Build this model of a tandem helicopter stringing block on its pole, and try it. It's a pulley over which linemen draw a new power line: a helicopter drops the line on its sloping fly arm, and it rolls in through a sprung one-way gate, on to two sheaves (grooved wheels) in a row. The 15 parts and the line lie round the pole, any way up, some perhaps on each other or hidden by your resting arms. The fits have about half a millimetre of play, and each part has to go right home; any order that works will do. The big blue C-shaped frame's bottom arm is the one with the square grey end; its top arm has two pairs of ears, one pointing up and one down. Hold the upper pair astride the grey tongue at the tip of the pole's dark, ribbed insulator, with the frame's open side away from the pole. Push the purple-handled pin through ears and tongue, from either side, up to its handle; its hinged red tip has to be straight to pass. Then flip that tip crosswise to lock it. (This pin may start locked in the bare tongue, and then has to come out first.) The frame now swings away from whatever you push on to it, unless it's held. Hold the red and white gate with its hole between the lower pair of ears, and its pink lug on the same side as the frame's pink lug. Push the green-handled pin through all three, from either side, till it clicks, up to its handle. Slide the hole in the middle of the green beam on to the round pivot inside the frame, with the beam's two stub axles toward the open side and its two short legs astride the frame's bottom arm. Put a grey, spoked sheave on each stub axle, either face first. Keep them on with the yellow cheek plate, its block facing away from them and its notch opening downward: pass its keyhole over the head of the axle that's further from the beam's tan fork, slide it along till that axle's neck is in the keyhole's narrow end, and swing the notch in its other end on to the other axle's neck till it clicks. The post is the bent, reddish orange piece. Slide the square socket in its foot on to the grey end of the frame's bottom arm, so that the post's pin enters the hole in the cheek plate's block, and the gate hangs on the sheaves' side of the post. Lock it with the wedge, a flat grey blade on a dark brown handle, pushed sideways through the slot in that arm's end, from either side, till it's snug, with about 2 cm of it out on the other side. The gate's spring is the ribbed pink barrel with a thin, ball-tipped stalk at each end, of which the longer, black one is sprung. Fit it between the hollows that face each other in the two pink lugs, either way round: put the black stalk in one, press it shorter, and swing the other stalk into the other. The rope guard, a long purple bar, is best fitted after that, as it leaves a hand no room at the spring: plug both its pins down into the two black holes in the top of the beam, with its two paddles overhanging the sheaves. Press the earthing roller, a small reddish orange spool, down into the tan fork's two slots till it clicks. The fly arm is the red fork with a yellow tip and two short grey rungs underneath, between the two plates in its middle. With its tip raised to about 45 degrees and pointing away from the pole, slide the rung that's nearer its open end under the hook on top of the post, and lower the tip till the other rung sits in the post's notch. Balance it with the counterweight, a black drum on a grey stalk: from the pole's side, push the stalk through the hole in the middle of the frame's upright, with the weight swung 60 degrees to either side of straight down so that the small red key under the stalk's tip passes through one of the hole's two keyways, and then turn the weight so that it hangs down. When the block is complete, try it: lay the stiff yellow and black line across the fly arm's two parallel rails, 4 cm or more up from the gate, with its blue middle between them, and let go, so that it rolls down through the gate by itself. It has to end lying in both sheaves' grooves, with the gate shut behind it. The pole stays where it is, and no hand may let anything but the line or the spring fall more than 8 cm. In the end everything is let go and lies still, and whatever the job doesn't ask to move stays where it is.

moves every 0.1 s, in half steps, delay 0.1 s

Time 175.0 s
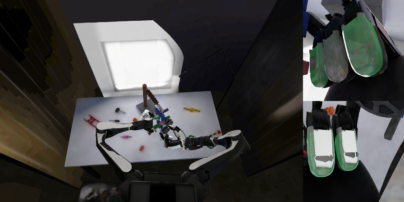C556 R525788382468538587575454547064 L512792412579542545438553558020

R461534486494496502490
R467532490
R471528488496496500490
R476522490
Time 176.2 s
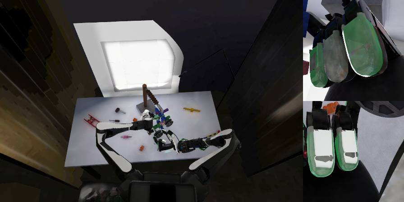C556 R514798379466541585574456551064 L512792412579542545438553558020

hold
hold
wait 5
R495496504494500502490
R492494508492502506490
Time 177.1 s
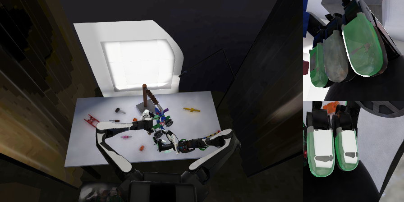C556 R514799379466542584574457552064 L512792412579543545438553558020

R490490508493502509490
R491492504496500506490
R494496500
R498496501
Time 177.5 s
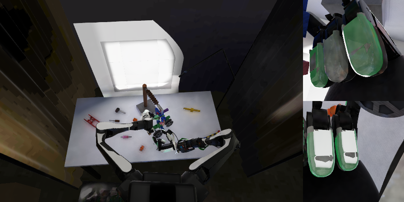C556 R513799380466545582576461553064 L512792412579543545438553558020

hold
hold
R497498499501500502490
R495496498
R497498497
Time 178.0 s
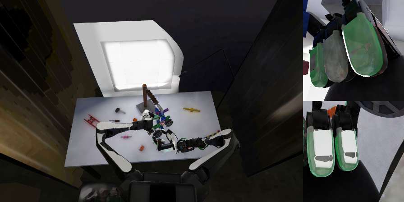C556 R513798380465544583576461553064 L512792412579543545438553558020

hold
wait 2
R499500503503502501490
R499502503
R499506503
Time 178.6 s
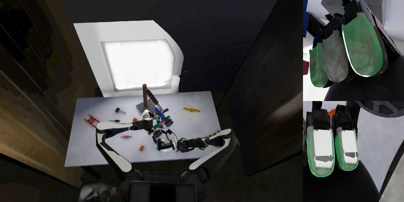C556 R513798380465543583576461552064 L512792412579543545438553558020

R497504503
R500506504
R501508502
R498504501
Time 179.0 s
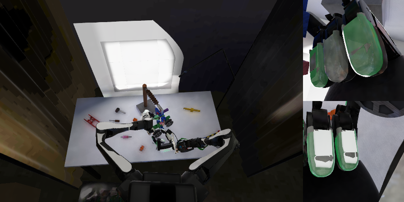C556 R512798381465543583577461552064 L512792412579543545438553558020

R498498501
R498494501
R501492502
R502492504
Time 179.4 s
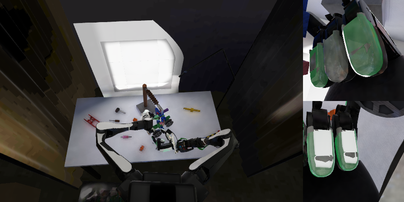C556 R512799381466544583577462552064 L512792412579543545438553558020

R505494507
R504498505
R503502503
R501504502
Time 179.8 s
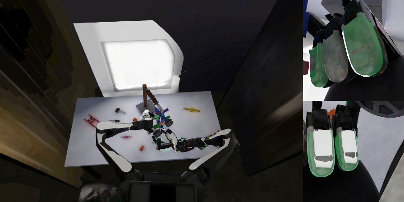C556 R513798381465544583576461552064 L512792412579543545438553558020

R501506502
R494502502
R490498502
R492496501
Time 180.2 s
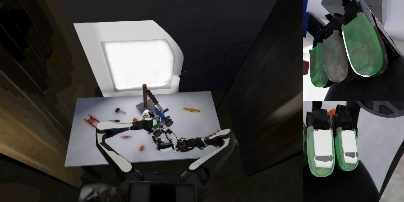C556 R512799381466543583576461552064 L512792412579543545438553558020

R494496500
hold
hold
hold
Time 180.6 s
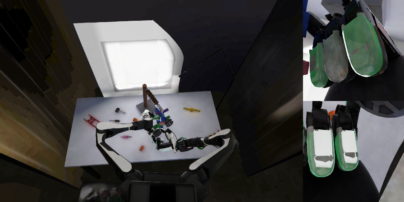C556 R512799382466544583577461551064 L512792412579543545438553558020

hold
R496500506
R493502514502502499490
R490500517504504498490
R490500517
R487500516502504499490
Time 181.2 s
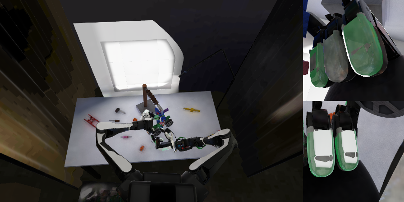C556 R511799384468543584577460550064 L512792412579543545438553558020

R488500518
R487500516502504499490
R489500515504504498490
R491500510
